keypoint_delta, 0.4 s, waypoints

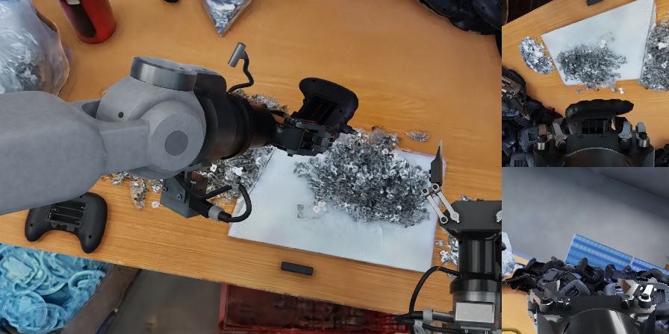R 282 802 288, 8 -3 100, 92 -39 -8, 87. L 76 803 308, 56 77 29, -78 39 48, 67. Camera 1038, 0 95 30, 100 0 0

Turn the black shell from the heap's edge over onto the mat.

R540481492500524498515536500 L477547469509481521485511510
